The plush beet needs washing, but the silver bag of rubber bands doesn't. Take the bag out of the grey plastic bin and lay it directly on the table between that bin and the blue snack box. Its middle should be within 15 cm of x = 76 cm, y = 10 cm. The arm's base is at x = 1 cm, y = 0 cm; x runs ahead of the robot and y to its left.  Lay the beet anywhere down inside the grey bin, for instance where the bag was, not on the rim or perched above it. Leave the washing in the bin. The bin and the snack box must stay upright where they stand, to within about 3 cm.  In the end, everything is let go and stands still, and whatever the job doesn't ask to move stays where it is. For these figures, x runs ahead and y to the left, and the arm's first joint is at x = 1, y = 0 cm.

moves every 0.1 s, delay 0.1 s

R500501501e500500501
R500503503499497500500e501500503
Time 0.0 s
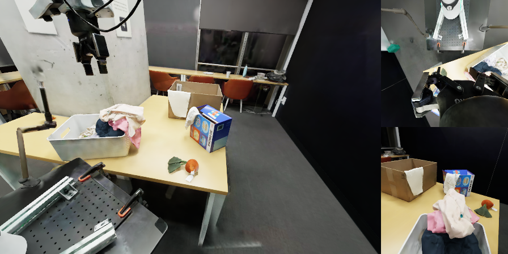C531 R426534374512597477417522551089e377464277

R500506506498493500500e502500507
R500511510496488500500e504499512
R501515514494482500500e506499517
R502519519493477500500e508499522
R504522522491473500500e510500527
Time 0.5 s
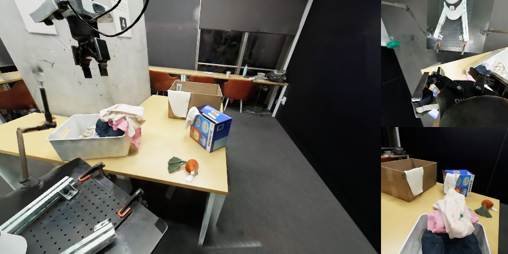C531 R424537376513596475412523541089e378464279

R504525526490469501500e512501531
R503528530489465502500e514502535
R501530533488462504500e516503538
R498533536487459506500e519504541
R495535539487456507500e521506542
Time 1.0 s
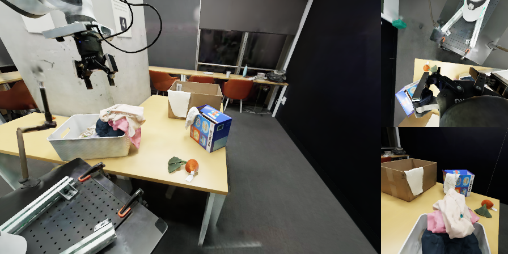C531 R421548384521593470403522501089e382464289

R492538541487453509500e523508543
R487540542486451511500e525510544
R481541543486449512500e526513544
R475542544487448514500e528515544
R472541545488447515500e530517543
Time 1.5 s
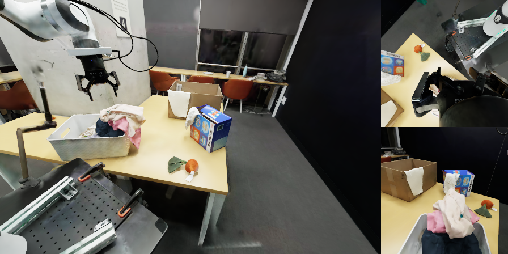C531 R414564396527591468418505443089e389467303

R470540544489446517500e532519541
R466538544490446518500e534521539
R461535544491445520500e534523538
R457531544493446520500e535525536
R455527543495446521500e535527534
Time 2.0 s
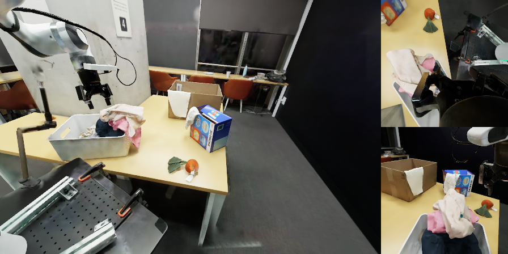C531 R399580409527593475473482405089e398473316

R453522542497448521500e536528531
R452516541499449521500e535529529
R452511540501451521500e535530526
R453505539503452520500e534530524
R455500538504455520500e533530521
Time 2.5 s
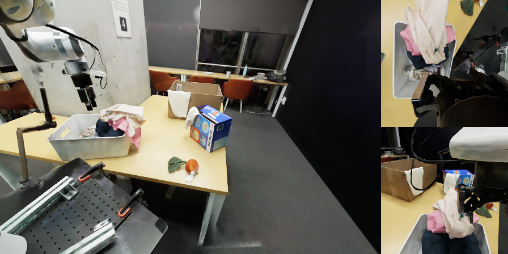C531 R380587421517598486540480411089e409481325

R457495537506457519500e531530519
R460491535507461518500e530529517
R464487533509464517500e528528514
R468485531510467515500e526527512
R473483529510470514500e524525510
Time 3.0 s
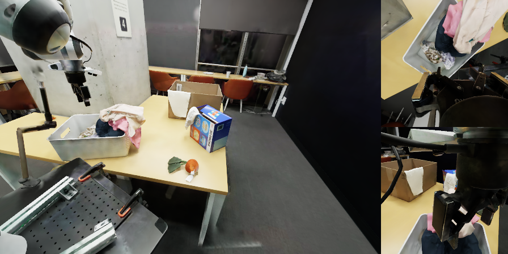C531 R363585431500600497581498441089e417490330

R478483526510474512500e521523509
R482484524509478510500e518520507
R486486521508482508500e515517506
R490488518507485506500e511514505
R494491514506489505500e509510503
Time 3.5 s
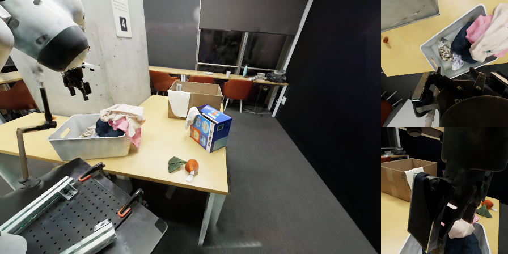C531 R355580438487599504593513466089e423496333

R498494511505493503500e506507502
R501496509504496502500
R502497508503497501500
R502497507503498500500
R502497507503498500500
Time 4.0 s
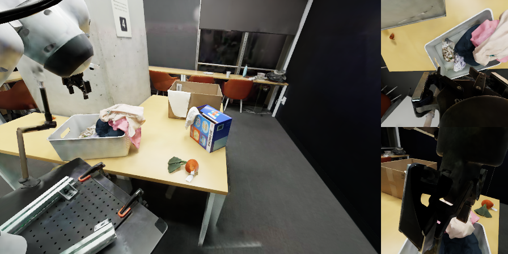C531 R354579440484598506594517472089e425498333

R502497505
R502498504
R502499502
hold
hold
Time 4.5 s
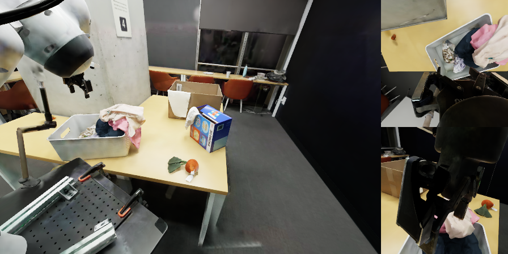C531 R354578441484598508595518474089e426499333

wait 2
R499506502e500505504
R498523508500501500500e503518512
R495549514500503501500e506537523
R487580519499504502500e506559535
R476609518498506503500e503578543
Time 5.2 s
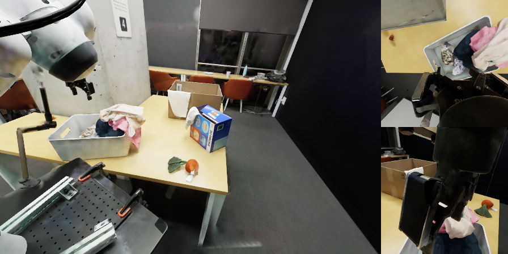C531 R356584443485598510595517475089e427503335

R463626512497506503500e497591546
R465595506497505504500e494572535
R462590500497505504500e490569529
R467576498498505502500e487558522
R475560499499505500500e487544516
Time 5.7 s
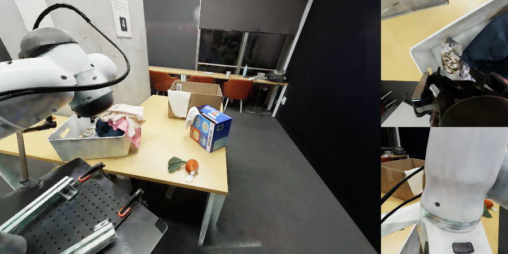C531 R347622445484598508595518473089e428528347

R482539500499504500500e488527511
R489519502499504500500
R496505505500504499500
R499499506501504498500
R499498504501504498500
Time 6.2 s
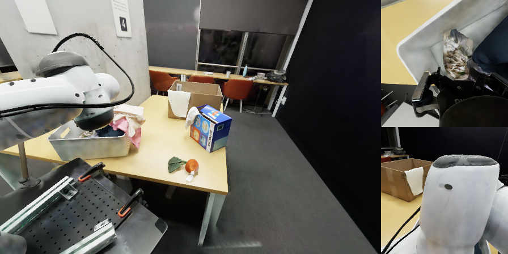C531 R342635444482598507594519472089e426539350

R498499503501503498500
R498499502500503498500
hold
R502500501
R504500500
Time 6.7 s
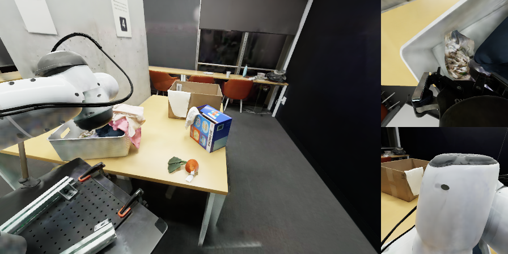C531 R340634445482598508593519469089e425539351

R505500499
R504500499
R502500498
R500500497
R498501497
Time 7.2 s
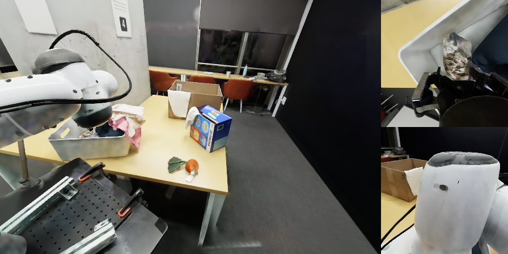C531 R342634445485598508593517469089e425537351

R498500497
R498500497
R498500497
R498500497
R498500498
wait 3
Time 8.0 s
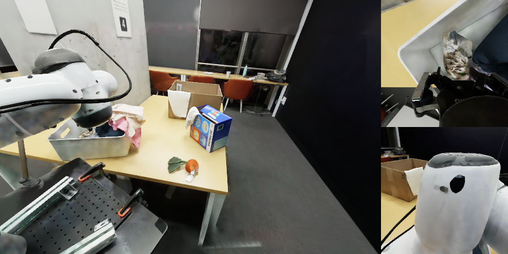C531 R341634445484598508593517469089e425537351

hold
R501503500
R502505501
R502507501
R502509502
R501510502
R500509503
